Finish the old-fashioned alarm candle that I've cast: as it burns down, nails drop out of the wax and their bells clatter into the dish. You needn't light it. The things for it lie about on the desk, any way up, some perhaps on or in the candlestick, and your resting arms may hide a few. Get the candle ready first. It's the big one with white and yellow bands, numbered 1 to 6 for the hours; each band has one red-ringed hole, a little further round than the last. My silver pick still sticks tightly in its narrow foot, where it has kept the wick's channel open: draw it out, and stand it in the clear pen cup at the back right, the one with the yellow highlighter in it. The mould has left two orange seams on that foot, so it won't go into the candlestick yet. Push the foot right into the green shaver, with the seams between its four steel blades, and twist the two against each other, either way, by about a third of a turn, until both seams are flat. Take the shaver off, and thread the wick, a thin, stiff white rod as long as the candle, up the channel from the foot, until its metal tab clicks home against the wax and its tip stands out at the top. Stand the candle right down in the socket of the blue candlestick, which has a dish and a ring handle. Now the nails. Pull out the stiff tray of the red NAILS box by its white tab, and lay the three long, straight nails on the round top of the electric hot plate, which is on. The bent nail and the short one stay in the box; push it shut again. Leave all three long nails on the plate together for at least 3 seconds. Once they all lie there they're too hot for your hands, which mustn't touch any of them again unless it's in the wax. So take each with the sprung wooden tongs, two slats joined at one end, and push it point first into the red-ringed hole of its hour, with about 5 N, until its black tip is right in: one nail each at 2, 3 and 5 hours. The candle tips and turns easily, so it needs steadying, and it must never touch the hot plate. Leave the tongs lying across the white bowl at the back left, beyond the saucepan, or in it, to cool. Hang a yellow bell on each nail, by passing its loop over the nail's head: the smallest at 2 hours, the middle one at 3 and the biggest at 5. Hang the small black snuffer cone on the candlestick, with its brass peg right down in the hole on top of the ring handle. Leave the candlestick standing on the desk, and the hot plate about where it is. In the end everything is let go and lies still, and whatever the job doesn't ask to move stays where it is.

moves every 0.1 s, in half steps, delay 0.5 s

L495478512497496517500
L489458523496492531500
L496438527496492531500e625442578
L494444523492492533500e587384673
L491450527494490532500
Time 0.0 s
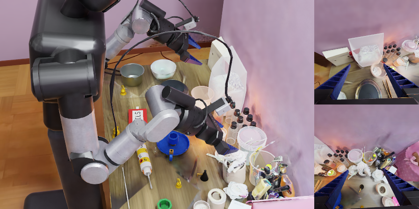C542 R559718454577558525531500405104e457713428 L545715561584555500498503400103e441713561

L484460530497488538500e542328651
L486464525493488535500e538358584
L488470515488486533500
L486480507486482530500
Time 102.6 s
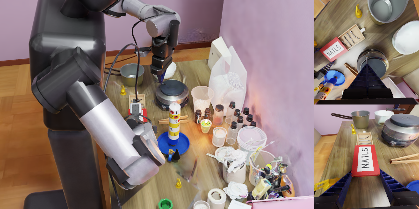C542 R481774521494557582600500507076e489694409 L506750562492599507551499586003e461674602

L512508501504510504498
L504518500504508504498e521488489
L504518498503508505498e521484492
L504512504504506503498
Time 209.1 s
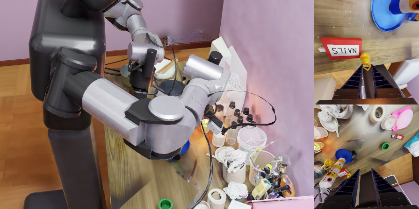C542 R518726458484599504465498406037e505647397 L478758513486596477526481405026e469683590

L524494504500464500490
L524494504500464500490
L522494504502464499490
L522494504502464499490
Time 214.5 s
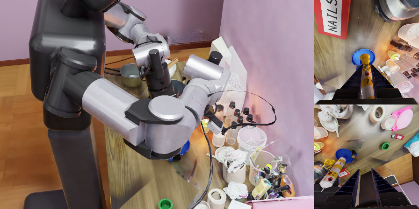C542 R518726458484599504465498406037e505647397 L512753510520598493590484540025e474690579

hold
hold
L497498504
L497498508
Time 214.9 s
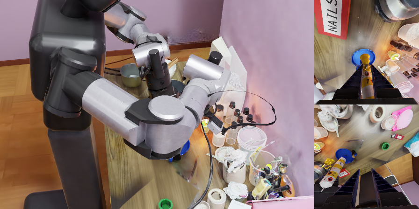C542 R518726458484599504465498406037e505647397 L512753510520598493590484540025e474690579

L496500509
L494500510
L495500507
Le504490504
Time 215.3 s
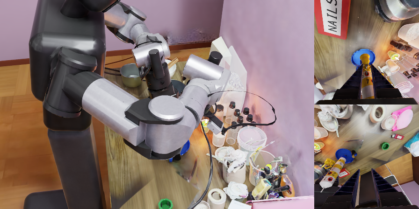C542 R518726458484599504465498406037e505647397 L512753511520598493590484540025e474690579

Le508492503
hold
hold
hold
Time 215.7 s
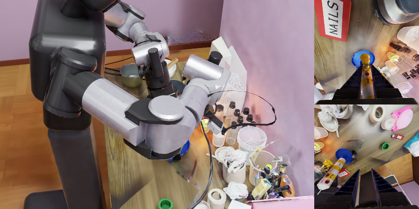C542 R518726458484599504465498406037e505647397 L511753513520598493590484540025e473689581

hold
hold
hold
hold
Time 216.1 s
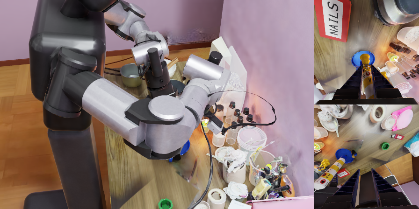C542 R518726458484599504465498406037e505647397 L511753513520598493590484540025e474688581

hold
hold
L499500503
L496500506
L496500509
L496500509
L498500505
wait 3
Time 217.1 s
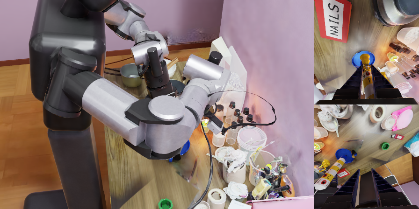C542 R518726458484599504465498406037e505647397 L511753514520598493590484540025e473688582

hold
hold
hold
hold
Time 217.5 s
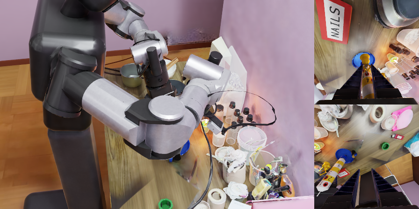C542 R518726458484599504465498406037e505647397 L510753514520598493590484540025e473688583

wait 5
L501508497499500498490
L504514496
L501514497
L502506495
L503502492
L504500491
L506500490
L504502494
L504502494
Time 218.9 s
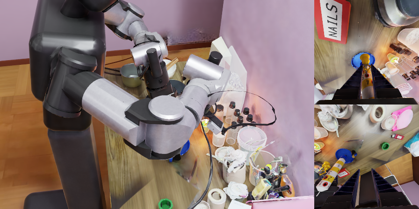C542 R518726458484599504465498406037e505647397 L511755514521597492590484540025e472688582

L504500491
L504500491
L503502496
hold
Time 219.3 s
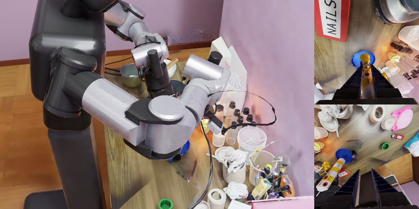C542 R518726458484599504465498406037e505647397 L512754512521597492590484540025e473689581

hold
hold
hold
hold
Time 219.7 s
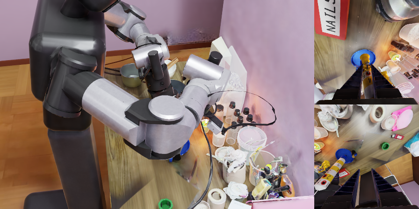C542 R518726458484599504465498406037e505647397 L512755510521597492590484540025e474689580

hold
hold
hold
hold
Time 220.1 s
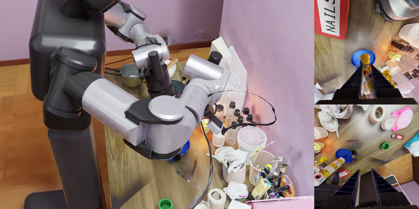C542 R518726458484599504465498406037e505648397 L512755510521597492590484540025e474689580

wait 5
R506496526499514507531
R515494553499530512531
R522492565499534512518
R521492563498534514500
R521494563498534514500
R523494563498536514500
R521492563498536514500
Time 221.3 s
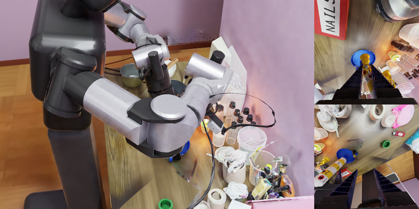C542 R519725463480598506455496411065e507649401 L512755510521597492590484540025e474689579

R521492563498536514500
R517496565498534514500
R517498565497534513500
R512498541499520507500
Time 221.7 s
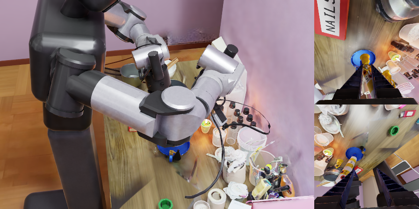C542 R523724477472595511434489425068e512651412 L512755510521597492590484540025e474689579

R502506530500510504500
R494512537500510504500
R494510528501506502500
R494510519
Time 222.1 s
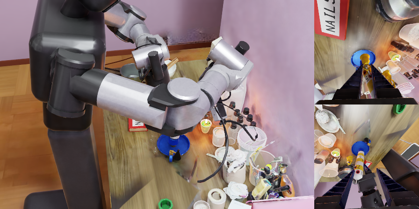C542 R527723490465592517419480445068e515654422 L512755510521597492590484540025e474689579

R491516518
R485516519
R491510509
R493508508
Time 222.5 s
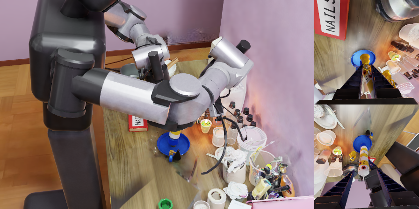C542 R526724497464591520416478450068e516655427 L512755510521597492590484540025e474689579

R494510510
R492510511
R493508508
R495508507
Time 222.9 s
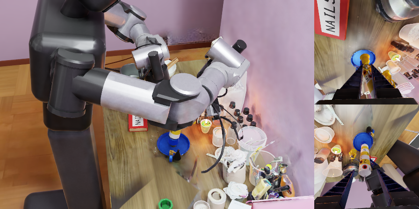C542 R525727500465591520416478450068e516656429 L512755510521597492590484540025e474689579

R493508508
R495508507
R497506504
R498502501
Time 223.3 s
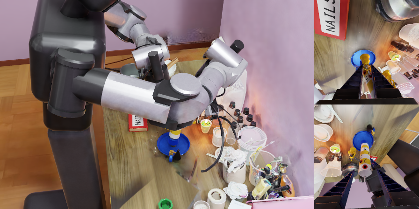C542 R524728502465591520416478451068e516657430 L512755510521597492590484540025e474689579

hold
hold
R500502500498500501465
R500502500500500500466
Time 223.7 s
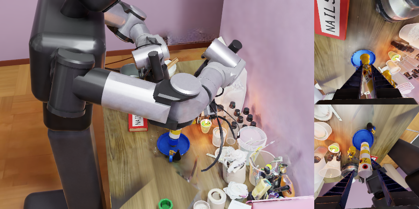C542 R523729503465591520416478450068e516658431 L512755510521597492590484540025e474689579

R500500500500500500479
R500500500500500500494
R500500500500500500494
R500500500500500500494
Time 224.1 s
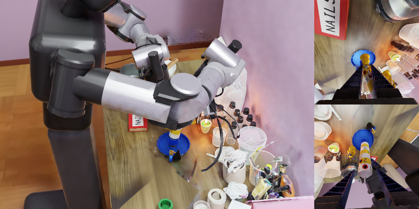C542 R523729503464591520416478451055e516658431 L512755510521597492590484540025e474689579

R496500497503502496504 L500498500
R493498495506504490500 L499498498
R488500490509506487500 L501496497
R483500488509506487500 L501496497
R481500489510504488500 L499496498
R484500490508504489500 L499496498
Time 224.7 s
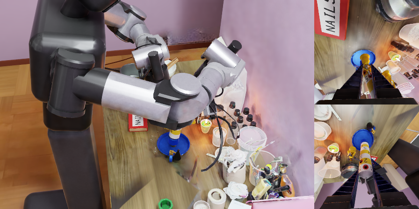C542 R522729503465591521415479451040e516658428 L512755511521597492590484540025e474689579

R486500494505502493500 L501496497
R488500495504502494500 L501496497
R488500495504504494500 L499496498e509488504
R486500494505502493500 L499496498e509488504
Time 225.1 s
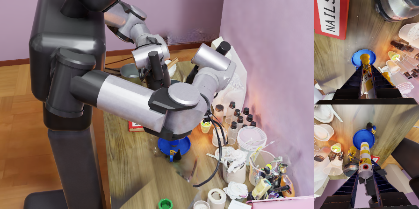C542 R520729500475593528412490454040e514657419 L513754510521597493590483540025e474689579

R489500496
R492500497504500498500
R492500497503502496500 L500500500
R495500498
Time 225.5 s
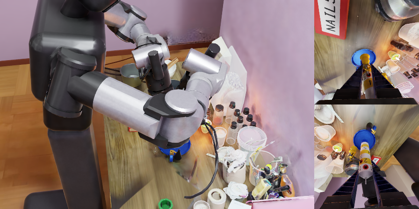C542 R518729499482593531410497457040e512657412 L512754510521597492590484541025e475689579

R496500500
hold
hold
L504500498
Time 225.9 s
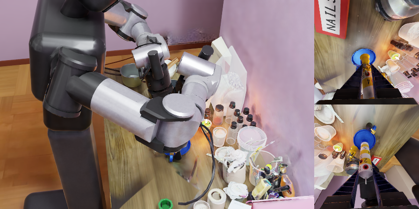C542 R517729498485593534409501458040e511656409 L513753510521597492590484540025e476688579

L508500498
L510498497
L512498496
L509498496
L503498496
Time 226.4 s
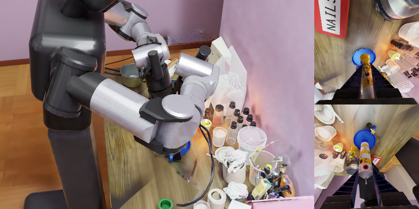C542 R517729498485593534409501458040e510656408 L513753510521597492590484540025e476687579

hold
hold
hold
hold
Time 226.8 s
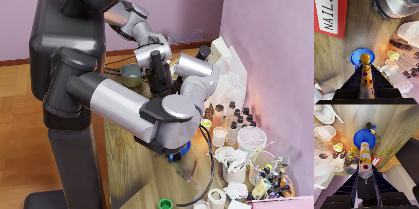C542 R516729498485593534409501458040e510656408 L515753510521597493590484540025e477687579

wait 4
L499504498
L496506497
L495508498
L495510498
L496506497
hold
hold
hold
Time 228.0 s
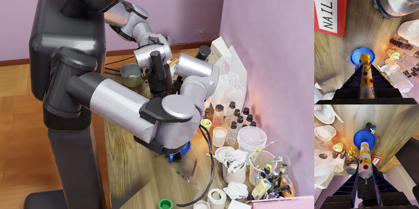C542 R516729498485593534409501458040e510656408 L514754509521597492590484540025e477688578

L501504502
L499504503
L499504503500500500514
L501502502499500498514
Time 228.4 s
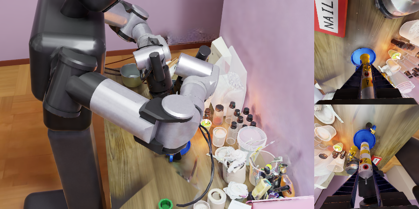C542 R516729498485593534409501458040e510656408 L514754509521597492590484540025e476688578

L501500502500500500511
hold
hold
hold
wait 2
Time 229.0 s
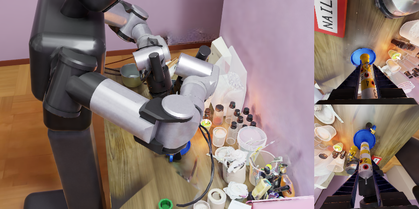C542 R516729498485593534409501458040e510656408 L513755509521597492590484540038e476688578

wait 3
L490488516
L480476532
L484462557501512502500
L490452574503524505500
L502456575502524504500
L506464564501524502500
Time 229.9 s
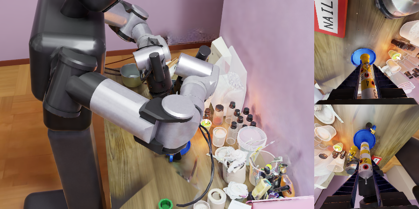C542 R516729498485593534409501458040e510656408 L513754510521597492590484540038e475686581

L503470563502522504500
L503482537501512502500e482482522
L504488538501512502500e478486522
L497488555502520504500
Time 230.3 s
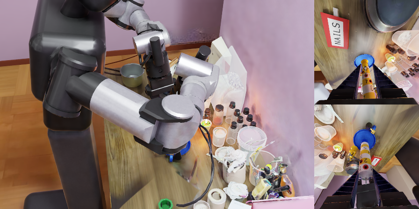C542 R516729498485593534409501458040e510656408 L510746524516598491595486527038e472679591

L503484572503520501500
L501492542501512502500
L502498544501512502500
L498498559501522502500
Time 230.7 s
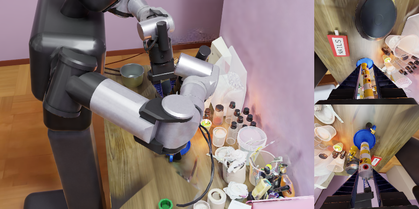C542 R516729498485593534409501458040e510656408 L510741534512599490599489512038e467671600

L500496576503520501500
L500502572503522501500
L500506572504522500500
L498508568503520501500
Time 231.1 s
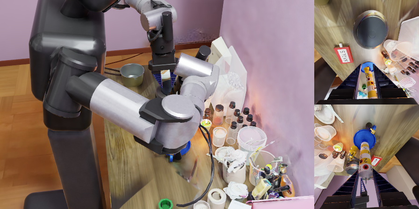C542 R516729498485593534409501458040e510656408 L510739545510599489599490498038e461664605

L499510570503522501500e472492512
L498514572504524500500e475496508
L497514562504520500500
L499516561504522498500
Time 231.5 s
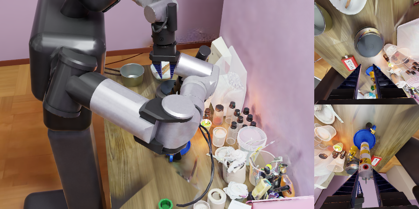C542 R516729498485593534409501458040e510656408 L510739560508599490598491480038e455659609

L499520565504526498500
L498518555504518500500
L497518553506520499500
L496522563508530498500
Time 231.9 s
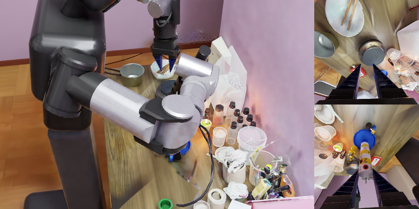C542 R516729498485593534409501458040e510656408 L510741573506599492592492462038e451657611

L497518547507518501500
L497518544507518501500
L500520549506530499500
L498516537504518500500
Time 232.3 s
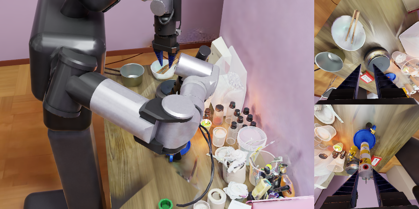C542 R516729498485593534409501458040e510656408 L510745585506600494583491445038e449656612

L497514530506514499500
L500516531506522499500
L498516532507520501500
L499510521504510500500
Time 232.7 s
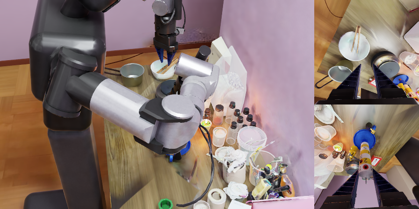C542 R516729498485593534409501458040e510656408 L510748596506600498570494429038e448656612

L500506513504510498500
L499508516504512498500
L497508517504510500500
L497508517503508501500
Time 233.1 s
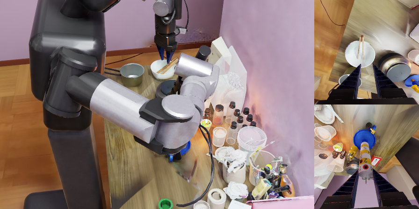C542 R516729498485593534409501458040e510656408 L510751602506600502560498420038e448656612

L498506514503508501500
L500506509503506501500
L500506509502508499500
L500506509502508499500
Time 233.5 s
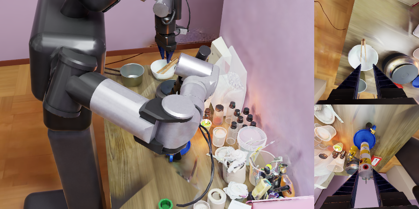C542 R516729498485593534409501458040e510656408 L510752605507600503554499416038e448657612

L497504508
L497502504
hold
hold
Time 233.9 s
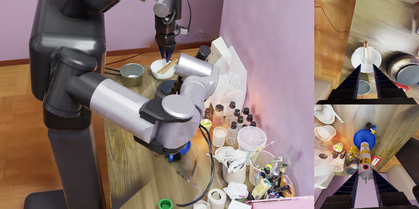C542 R516729498485593534409501458040e510656408 L510753607507600504549500413038e448657612

L500524500500498500500
L502540499
L498534496496498502500
L500526500
